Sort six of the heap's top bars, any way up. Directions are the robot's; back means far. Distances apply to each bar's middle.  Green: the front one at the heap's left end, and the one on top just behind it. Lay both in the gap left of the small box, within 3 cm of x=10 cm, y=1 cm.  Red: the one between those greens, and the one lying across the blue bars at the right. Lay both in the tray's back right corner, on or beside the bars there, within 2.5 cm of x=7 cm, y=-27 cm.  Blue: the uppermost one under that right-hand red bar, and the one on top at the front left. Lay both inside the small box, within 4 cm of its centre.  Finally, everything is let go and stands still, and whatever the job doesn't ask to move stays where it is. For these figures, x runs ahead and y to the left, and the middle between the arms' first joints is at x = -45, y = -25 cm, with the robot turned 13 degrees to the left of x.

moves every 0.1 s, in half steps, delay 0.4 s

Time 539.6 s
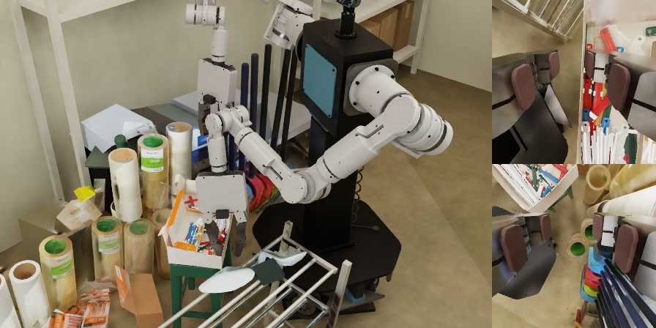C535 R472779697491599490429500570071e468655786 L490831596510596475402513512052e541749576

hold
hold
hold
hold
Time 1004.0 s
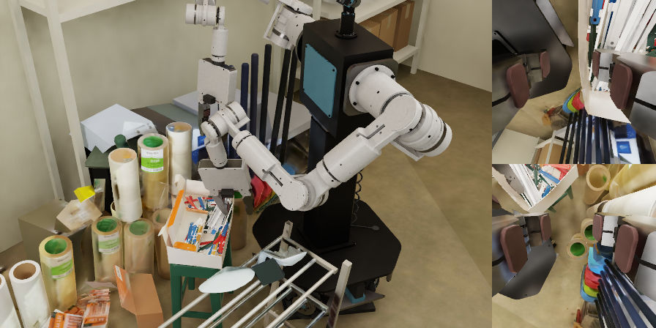C535 R472779697491599490429500570071e469655786 L496827647518593532403512519079e540747566

L502488501
L502482501
L503480499
L500488500
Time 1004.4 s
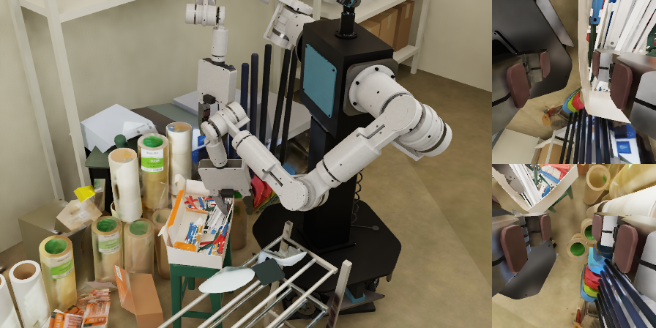C535 R472779697491599490429500570070e469655786 L496827647518593532403512520079e540747566

hold
hold
L500498500500500500506
hold
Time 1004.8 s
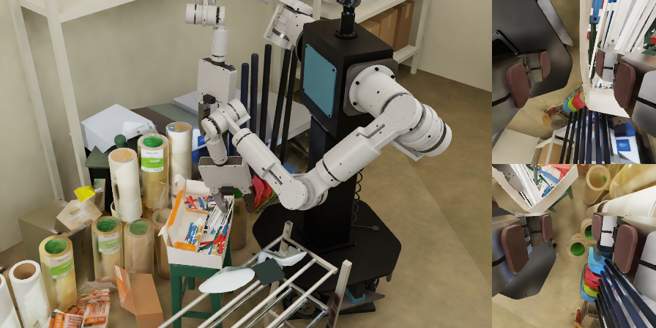C535 R472779697491599490429500570070e469655786 L496824647517593532403512519081e540746566

hold
L500500500500500500507
hold
hold
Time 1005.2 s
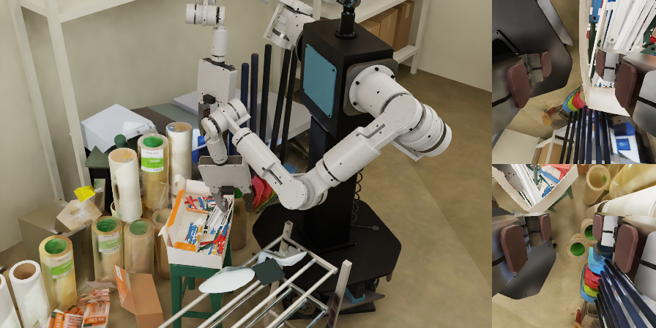C535 R472779697491599490429500570071e469655786 L496823647517593532403511520077e539746566

L500500500500500500507
hold
hold
L500500500500500500507
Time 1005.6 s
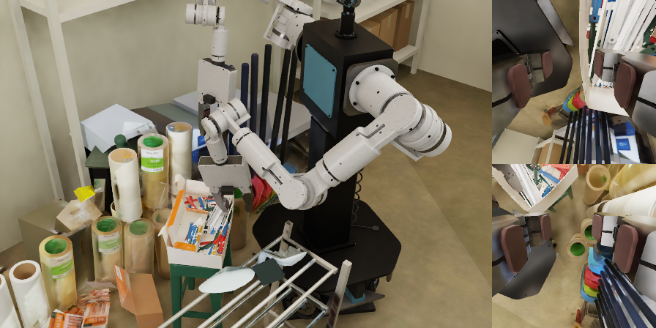C535 R472779697491599490429500570070e469655786 L496823647517593532403511520079e539746566

hold
hold
L500500500500500500507
hold
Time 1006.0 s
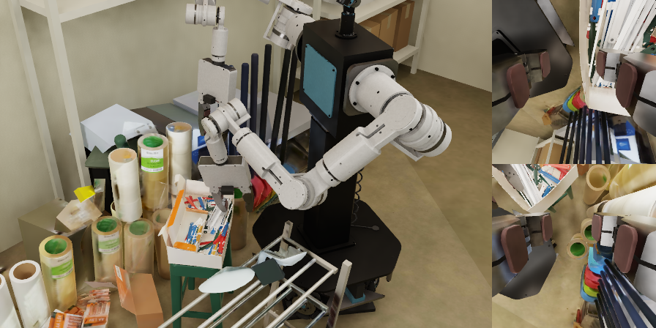C535 R472779697491599490429500570070e469655786 L496823647517593532403511520081e539746566

hold
L501500498500500500507
hold
hold
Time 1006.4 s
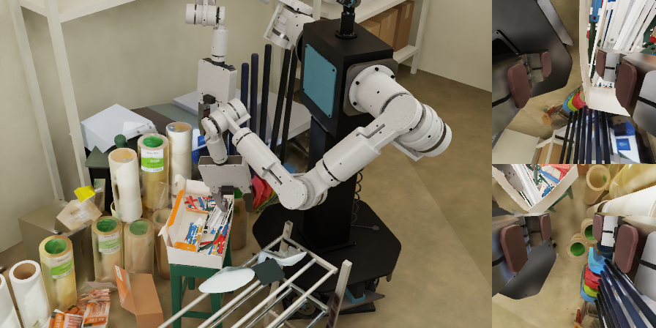C535 R472779697491599490429500570071e469655786 L496823647517593532403511520077e539746566

L500500500500500500506
hold
hold
L500500500500500500507
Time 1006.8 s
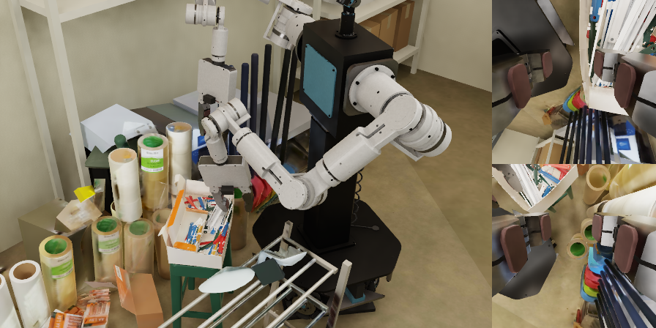C535 R472779697491599490429500570070e469655786 L496823647517593532403511520079e539746566

hold
hold
L500500500500500500507
hold
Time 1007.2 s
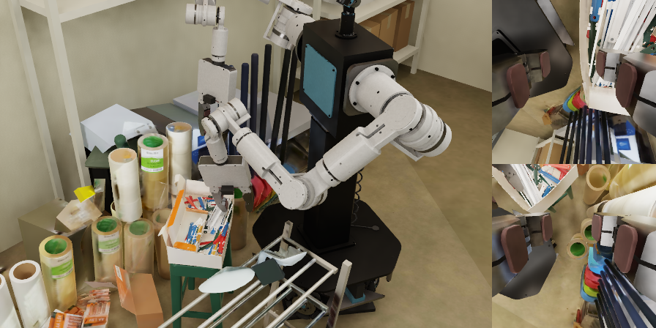C535 R472779697491599490429500570070e469655786 L496823647517593532403511520081e539746566

hold
L498500499500500500507
hold
hold
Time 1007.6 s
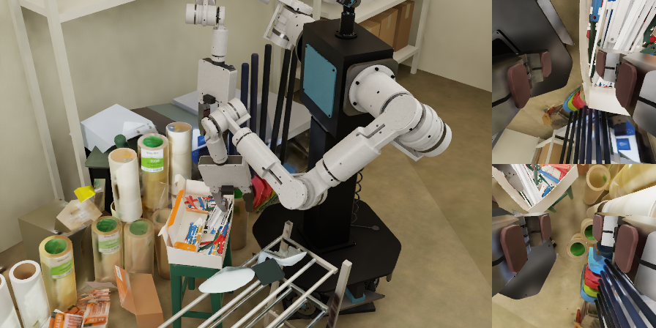C535 R472779697491599490429500570071e469655786 L496823647517593532403511520077e539746566

L500500500500500500506
hold
hold
L500500500500500500506
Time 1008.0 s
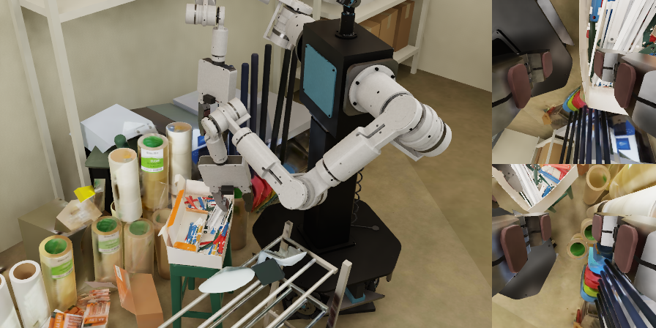C535 R472779697491599490429500570070e469655786 L496823647517593532403511520079e539746566

hold
hold
L500500500500500500506
hold
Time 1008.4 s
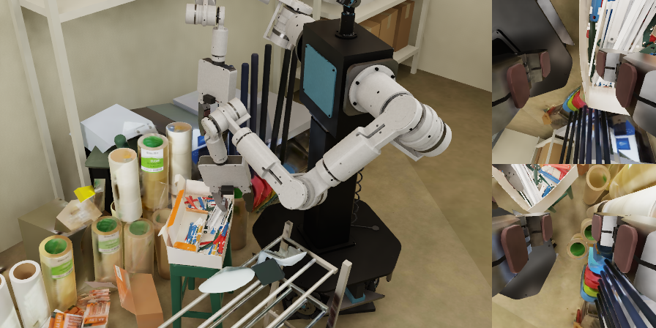C535 R472779697491599490429500570070e469655786 L496823647517593532403511520081e539746566

hold
L500500500500500500506
hold
hold
